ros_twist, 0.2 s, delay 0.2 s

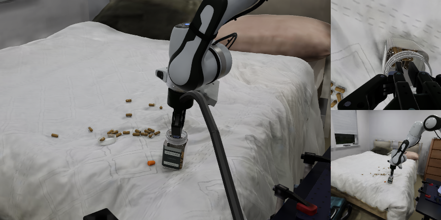R 574 -26 93, 11 -4 -99, -44 90 -8, 16. Camera -73 971 687, 52 -76 -39, -82 -57 0

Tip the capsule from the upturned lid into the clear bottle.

twist: {linear: {x: 0.001, y: 0.008, z: 0.124}, angular: {x: 0.00, y: -0.03, z: -0.06}}
gripper: {position: 0.016}
